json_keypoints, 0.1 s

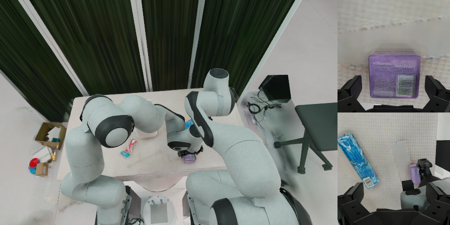R 330 -246 299, -2 0 -100, -100 -2 2, 85. L 224 -185 51, 0 0 -100, 19 -98 0, 85. Camera -141 -44 1125, 53 -2 -85, -3 -100 0
{"right": {"points": [332.3, -246.4, 419.3, 382.0, -244.7, 298.1, 277.1, -247.3, 300.6]}, "left": {"points": [224.0, -185.2, 171.4, 233.6, -236.5, 51.4, 214.2, -133.7, 51.5]}}

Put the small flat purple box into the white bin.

{"left": {"points": [224.4, -186.2, 161.4, 233.7, -237.9, 41.5, 214.3, -134.7, 41.4]}}
